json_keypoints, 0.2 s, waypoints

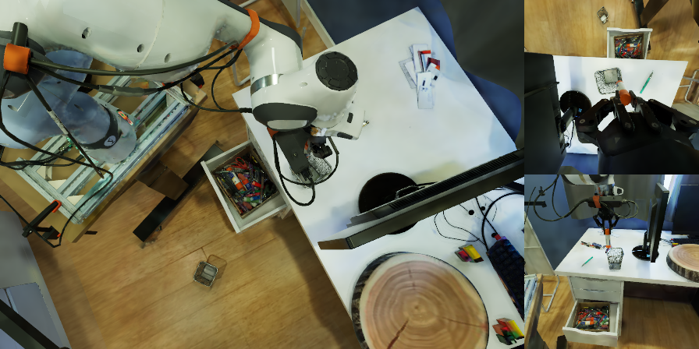R 463 311 232, 4 -2 -100, -93 38 -4, 27. Camera 526 42 1038, -13 16 -98, 78 63 0
{"arm": {"points": [458.7, 313.7, 352.1, 484.7, 302.4, 233.1, 441.4, 319.9, 231.2]}}

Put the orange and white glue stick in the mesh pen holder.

{"arm": {"points": [486.3, 303.9, 348.4, 495.8, 300.8, 228.4, 476.7, 307.7, 228.4]}}
